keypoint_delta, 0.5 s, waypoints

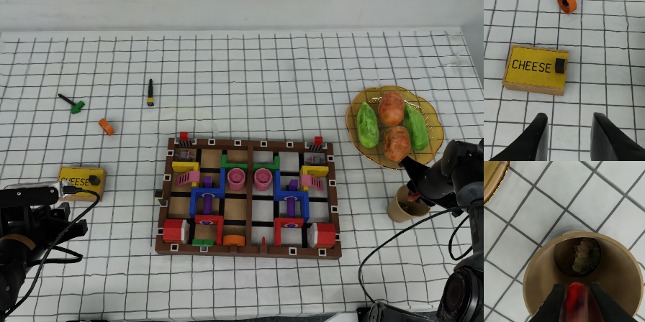R 389 751 272, 10 99 10, 64 1 -77, 13. L -310 631 194, -5 74 67, 100 0 8, 24. Camera 866, 2 91 42, 100 -2 0

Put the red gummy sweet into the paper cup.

R504509500513501490495500510 L500500500496500500505500500
